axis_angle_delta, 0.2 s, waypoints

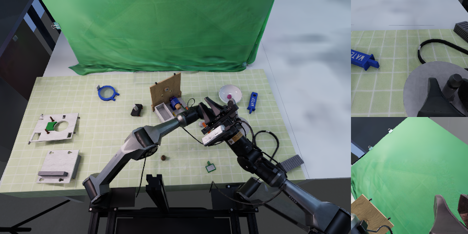R 225 -106 386, 74 62 26, 24 -61 76, 21. L 290 -296 124, 2 -87 -49, -100 -2 0, 28. Camera -136 -10 934, 49 0 -87, 1 -100 0

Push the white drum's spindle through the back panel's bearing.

right position: 0.0 0.0 0.0; gripper: 2.1
left position: -0.2 0.1 -0.1; rotation: 0.63 0.66 -0.41 0.6; gripper: 2.8
